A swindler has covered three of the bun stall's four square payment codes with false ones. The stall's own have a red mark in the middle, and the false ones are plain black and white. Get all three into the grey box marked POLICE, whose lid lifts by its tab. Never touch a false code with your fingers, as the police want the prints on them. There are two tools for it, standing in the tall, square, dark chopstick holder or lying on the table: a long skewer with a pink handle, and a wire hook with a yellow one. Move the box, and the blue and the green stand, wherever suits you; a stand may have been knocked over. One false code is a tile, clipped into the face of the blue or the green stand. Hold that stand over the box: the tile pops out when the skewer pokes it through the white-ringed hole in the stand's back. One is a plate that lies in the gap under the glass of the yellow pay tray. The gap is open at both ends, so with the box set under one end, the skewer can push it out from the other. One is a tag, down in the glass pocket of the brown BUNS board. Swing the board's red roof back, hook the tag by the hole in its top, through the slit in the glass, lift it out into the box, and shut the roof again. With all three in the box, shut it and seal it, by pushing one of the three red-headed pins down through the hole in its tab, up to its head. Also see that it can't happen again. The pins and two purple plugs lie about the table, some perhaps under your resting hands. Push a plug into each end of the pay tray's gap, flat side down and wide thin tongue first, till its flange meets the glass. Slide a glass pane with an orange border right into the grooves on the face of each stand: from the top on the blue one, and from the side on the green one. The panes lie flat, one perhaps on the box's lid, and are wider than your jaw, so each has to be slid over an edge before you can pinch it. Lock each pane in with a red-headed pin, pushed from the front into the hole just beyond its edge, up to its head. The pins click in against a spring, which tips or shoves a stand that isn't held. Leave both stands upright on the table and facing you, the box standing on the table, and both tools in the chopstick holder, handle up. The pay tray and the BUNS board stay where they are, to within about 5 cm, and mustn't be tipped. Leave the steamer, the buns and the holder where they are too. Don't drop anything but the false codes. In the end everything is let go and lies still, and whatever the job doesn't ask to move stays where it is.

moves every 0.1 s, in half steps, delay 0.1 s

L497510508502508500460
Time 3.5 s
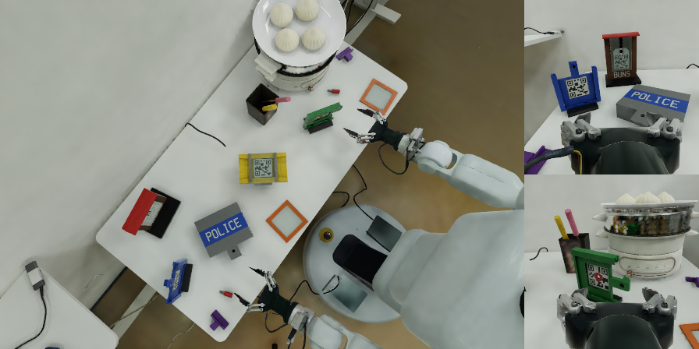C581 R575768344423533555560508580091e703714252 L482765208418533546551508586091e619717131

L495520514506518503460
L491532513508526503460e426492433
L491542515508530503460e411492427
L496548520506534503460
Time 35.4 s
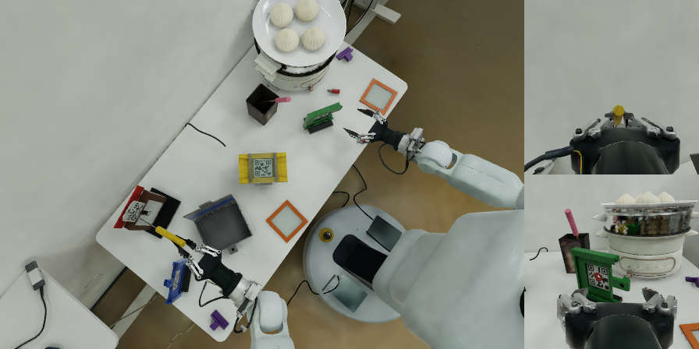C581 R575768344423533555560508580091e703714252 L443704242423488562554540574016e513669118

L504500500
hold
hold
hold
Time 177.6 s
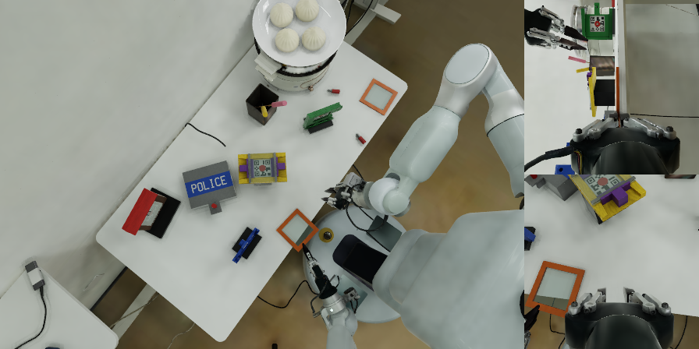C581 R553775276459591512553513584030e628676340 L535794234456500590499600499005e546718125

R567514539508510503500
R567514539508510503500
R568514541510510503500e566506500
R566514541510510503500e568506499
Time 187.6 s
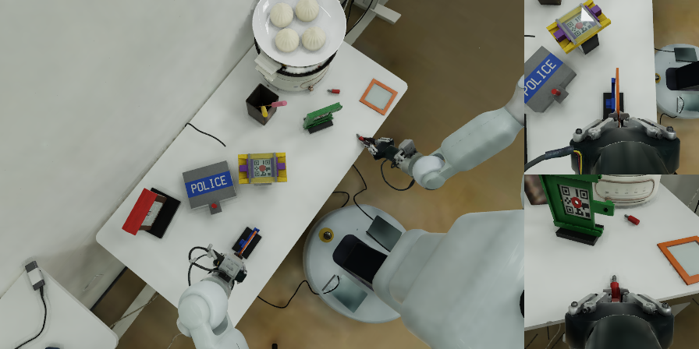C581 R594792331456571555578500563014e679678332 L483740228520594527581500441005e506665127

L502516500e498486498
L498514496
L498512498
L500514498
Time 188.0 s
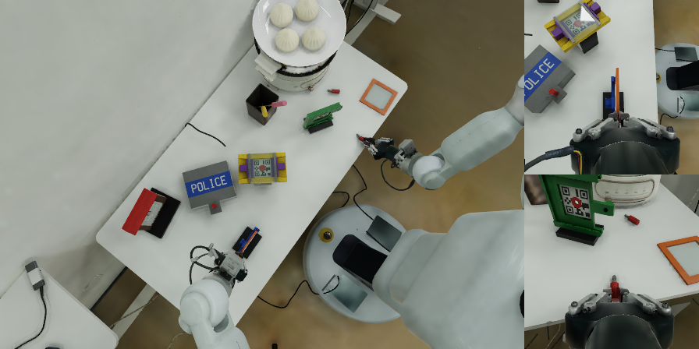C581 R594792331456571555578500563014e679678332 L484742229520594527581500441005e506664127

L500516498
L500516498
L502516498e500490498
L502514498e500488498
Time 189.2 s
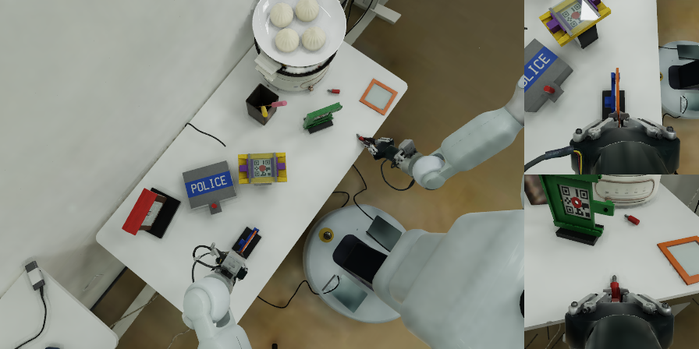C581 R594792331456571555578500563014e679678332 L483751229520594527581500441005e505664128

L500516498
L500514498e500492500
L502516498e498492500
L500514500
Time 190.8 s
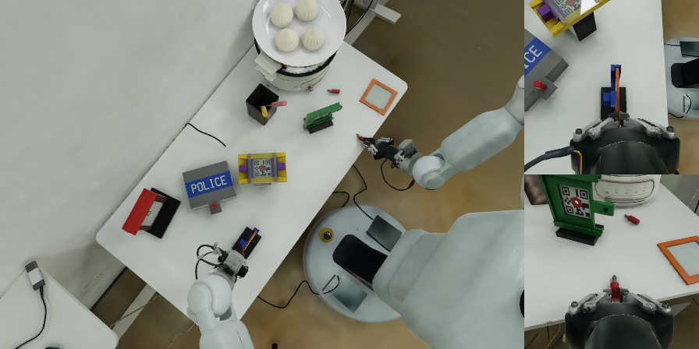C581 R594792331456571555578500563014e679678332 L483762228520594527581500441005e504666129

L502514500
L500500500
L500500500
hold
hold
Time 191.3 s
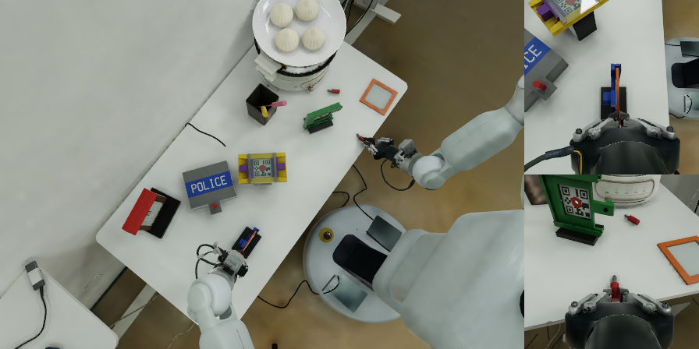C581 R594792331456571555578500563014e679678332 L483762229520594527581500441004e504666130

hold
L500502500500500500514
L500502500500500500512
L500502500500500500509
hold
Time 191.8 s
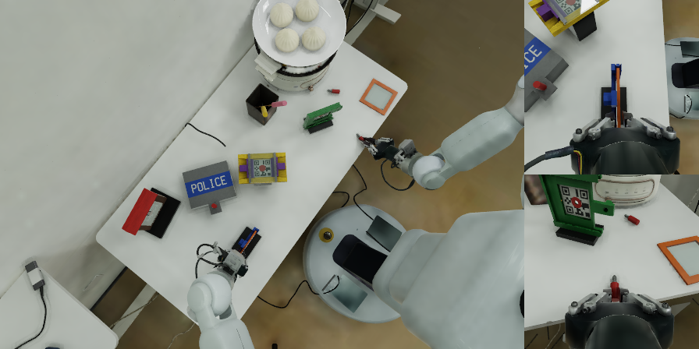C581 R594792331456571555578500563014e679678332 L483762229520594527581500441015e504666130

hold
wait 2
L500488498
L498476496
L494462495
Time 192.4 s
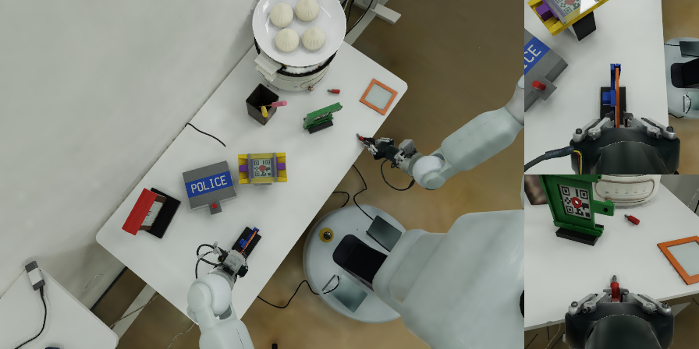C581 R594792331456571555578500563014e679678332 L483761228520594527581499441015e504666130

L494456497
L494454497
L494454497
L496470500
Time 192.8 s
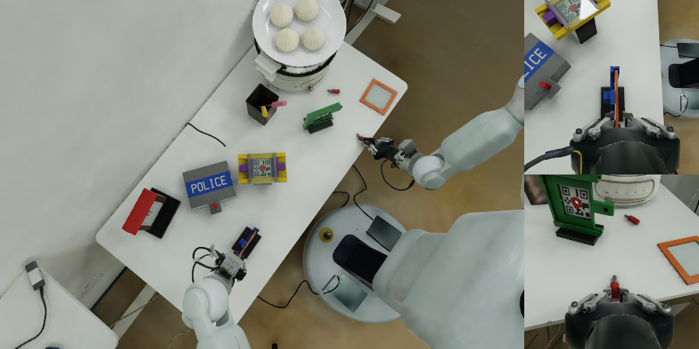C581 R594792331456571555578500563014e679678332 L482754227520594527581499441015e505664128

L498488502
hold
hold
hold
R500482500 L498494502497494494484
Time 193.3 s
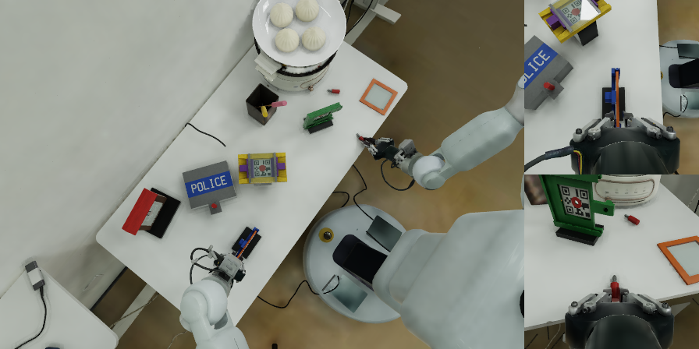C581 R594792331456571555578500563014e679677332 L482751227520594527581500441015e505663128

R498464500 L494492503493488489484
R487450493498500504490 L485488511492480483492
R479446486495498508490 L483486512490476479500
R467458471489494513490 L472486517488476479500
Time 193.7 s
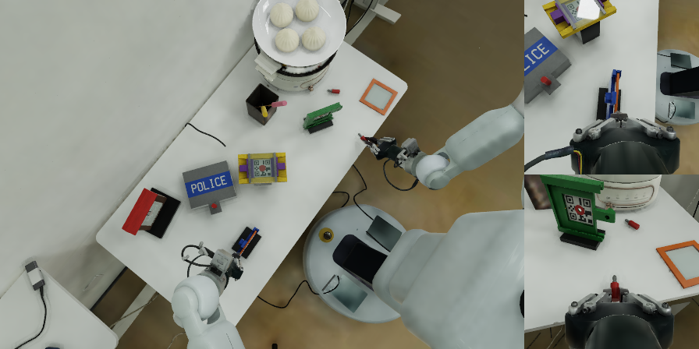C581 R593786329455571554577501563014e681674332 L482750228527593524586488450000e502663132

R458470458484494517490 L470486521488476479500
R454474455484494517490 L467496529488474479500e469480567
R450476451484494517490 L469506533488474479500e469478575
R450476455487494515490 L471524531484474480500
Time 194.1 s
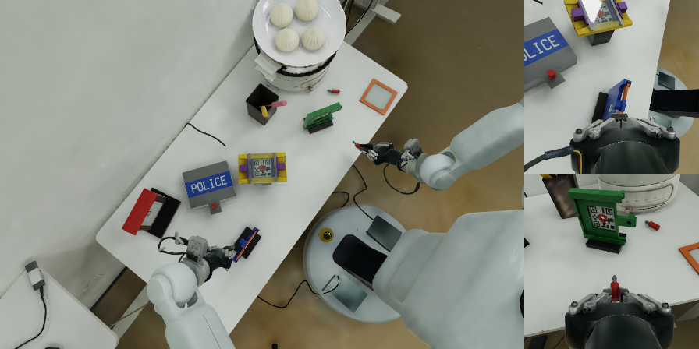C581 R586781320445572543573516566014e683671332 L478747234539589522589469467000e497663144

R448476451487494515490e503514494 L481538534486474479500
R447476449489494513490e499524494 L490530519491484487500
R453482445489496511490 L492514501496494496500e494482522
R451482443491496509490 L496500498e495468510
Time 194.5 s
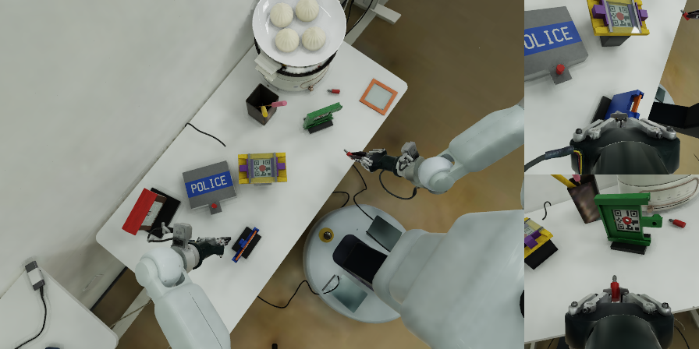C581 R576777311437570535569528567014e683674331 L475752240546586522588457482000e494664156

R449480445491496509490 L494502495
R445478445491496511490
R445478447491496509490
R443478446491496509490 Le495470512
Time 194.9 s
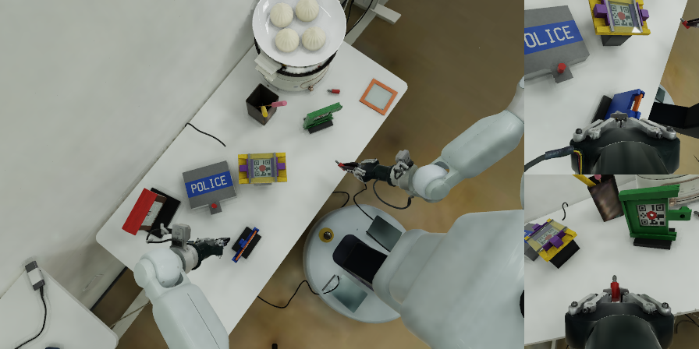C581 R568774300433568529566536567014e679681331 L474752239546586521588457482000e493660157

R441478446493496509490e477548490 Le495464514
R443480446493496509490e477552486 L493500493
R447482443491498509490
R449482447491498507490
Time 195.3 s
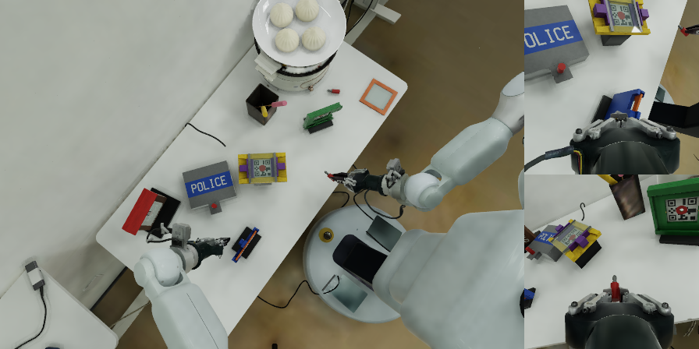C581 R557770290429566524562542566014e673689329 L474752239546586521588457482000e493656158

R445482447491496507490 Le497466514
R442482450493496509490 Le496460518
R444482450493498509490 L495500493
R444480450493498507490
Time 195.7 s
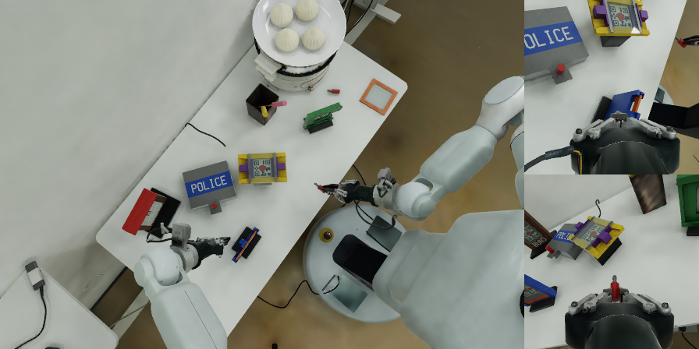C581 R547768278425564519558549565014e665699326 L474752239546586521589457482000e492652160

R442478450495498508490e464550474
R442480450495496508490e465550471 Le498468516
R447484447491498507490 Le498464520
R447484449493498507490 L495502493
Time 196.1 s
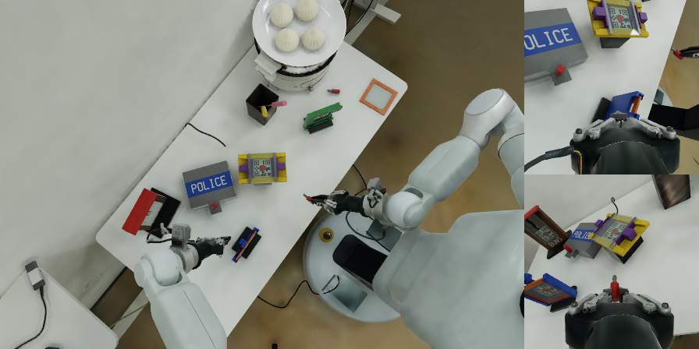C581 R538765270423561515555553564014e659707323 L475752240547586522588457482000e492650161

R445484447493498507490 L498500500
R445482448493498507490
R444482450493498507490 Le500470518
R444482450495496508490 Le500468522
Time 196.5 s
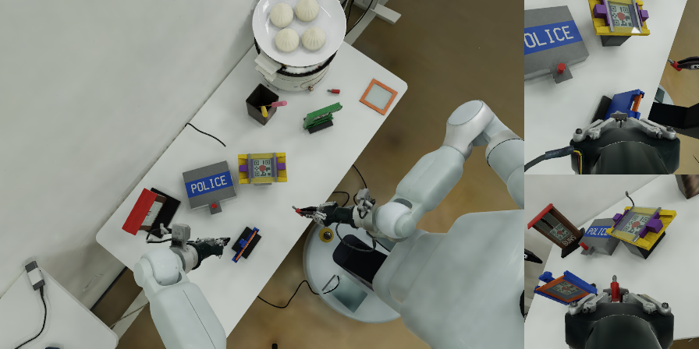C581 R527762258420559511552559562014e649715316 L475752240547585522588456482000e492648162

R444482450495496508490e460538460 L497500494
R444484450495498506490e462538454
R447486449493500505490
R445486447493498505490 Le500474520
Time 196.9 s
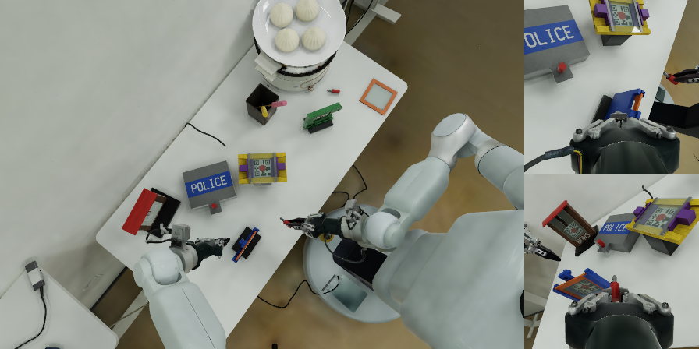C581 R518760250418556508548562562014e642721310 L474752239546586521589457482000e492645164

R445488448493498507490 Le500472522
R444488450493498507490 L496502496
R444490450495498506490
R463490470e475516469
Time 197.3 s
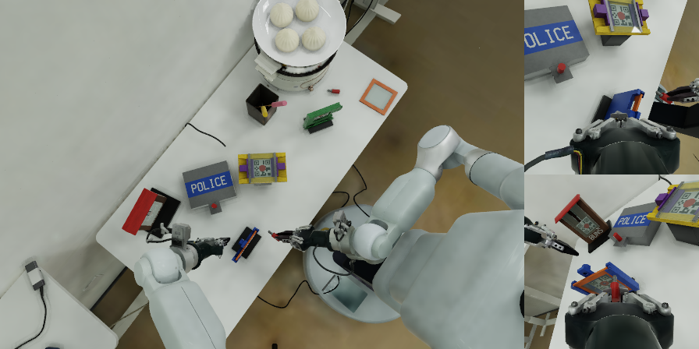C581 R508759240416554504545566560014e633725303 L474752239546586521588457482000e492642166

R468490473498500504490e481514470
R469498471496500504490 Le502476520
R465496467496498504490 Le502476520
R480498482 L497500494
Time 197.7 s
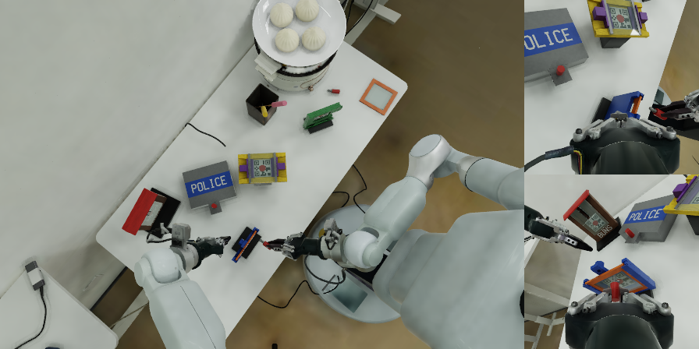C581 R501759234415552502543568559014e628728298 L475752240547586522588457482000e492641168

R481496486
R479496486498500504490
R479494486
R485496491 Le502482518
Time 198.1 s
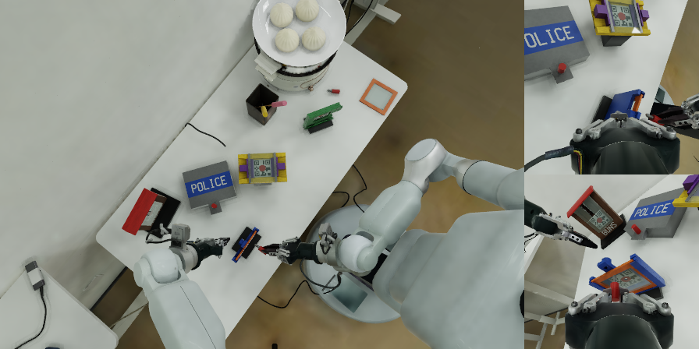C581 R498759230414551501542570558014e625728295 L474752239546586522588457482000e492640169

R485496489 Le502480520
R483496490 L498502496
R485494491498500504490
R485494491
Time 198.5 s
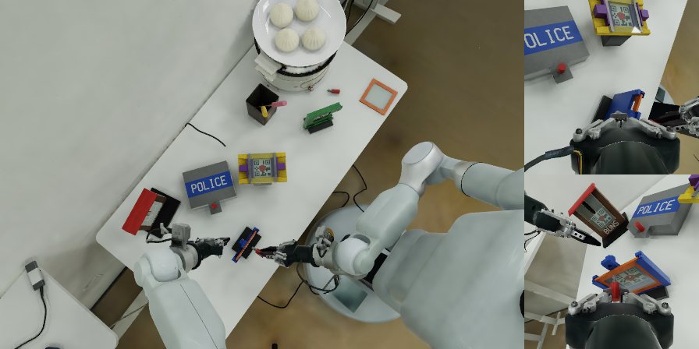C581 R496759228414550501542570558014e623729293 L474752239546586521588457482000e493638171

R492498495
R496496498e489496505
R496496500e491496505
R496496502
